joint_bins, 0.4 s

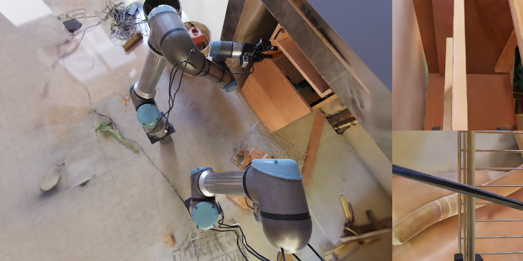R joints 62 -64 141 -168 -89 40, 396 -330 199, 2 0 -100, 92 38 2, 8. L joints 84 -59 110 -229 -116 -90, 705 208 616, 84 -54 -4, -4 0 -100, 49. Camera 44 -105 1309, 15 22 -96, 85 -52 1

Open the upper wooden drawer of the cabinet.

173 128 137 115 126 198 1 128 128 128 129 128 129 146
